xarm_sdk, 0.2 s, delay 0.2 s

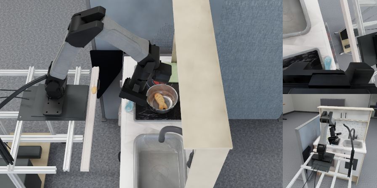R 289 -19 89, -33 -26 -91, -93 26 26, 41. Camera 323 -844 1266, 1 58 -81, 100 0 1
arm.set_servo_cartesian([289.5, -18.7, 88.5, 163.8, -19.2, -100.4])
arm.set_gripper_position(472)

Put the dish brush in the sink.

arm.set_servo_cartesian([288.5, -18.5, 88.0, 163.7, -19.3, -100.4])
arm.set_gripper_position(449)
